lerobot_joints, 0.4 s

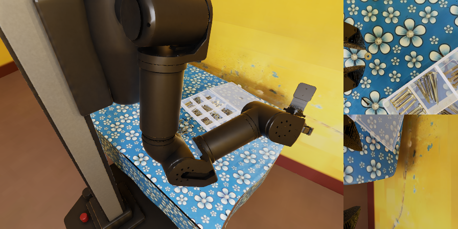R joints 7 -8 -18 -115 12 44 43, 488 -341 120, 78 21 -59, 28 -96 3, 92. L joints -57 46 -82 -99 114 68 52, 314 176 38, 0 0 -100, -64 -77 0, 27. Camera -205 -534 697, 42 59 -69, 81 -58 0
{"right_j1.pos": 6.7, "right_j2.pos": -8.4, "right_j3.pos": -18.4, "right_j4.pos": -115.1, "right_j5.pos": 12.1, "right_j6.pos": 44.3, "right_j7.pos": 42.7, "right_grip.pos": 100, "left_j1.pos": -57.3, "left_j2.pos": 45.5, "left_j3.pos": -81.7, "left_j4.pos": -99.4, "left_j5.pos": 114.4, "left_j6.pos": 68.3, "left_j7.pos": 51.6, "left_grip.pos": 30}

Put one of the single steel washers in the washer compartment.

{"right_j1.pos": 6.7, "right_j2.pos": -8.4, "right_j3.pos": -18.4, "right_j4.pos": -115.1, "right_j5.pos": 12.1, "right_j6.pos": 44.3, "right_j7.pos": 42.7, "right_grip.pos": 100, "left_j1.pos": -56.0, "left_j2.pos": 44.9, "left_j3.pos": -82.1, "left_j4.pos": -97.9, "left_j5.pos": 110.1, "left_j6.pos": 67.5, "left_j7.pos": 48.3, "left_grip.pos": 28}
